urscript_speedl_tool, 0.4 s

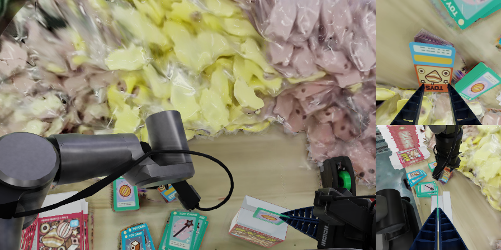R 179 645 109, -70 67 25, 33 0 94, 1. L -74 857 257, -12 98 12, -73 -1 -69, 41. Camera 906, 0 91 41, 100 0 0

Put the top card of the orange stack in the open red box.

speedl(in_tool([-0.095, -0.007, 0.081, -0.07, 0.00, -0.12]), a=5) # right
rq_move(255) # right
speedl(in_tool([0.003, 0.000, -0.003, 0.00, 0.00, 0.03]), a=5) # left
rq_move(83) # left
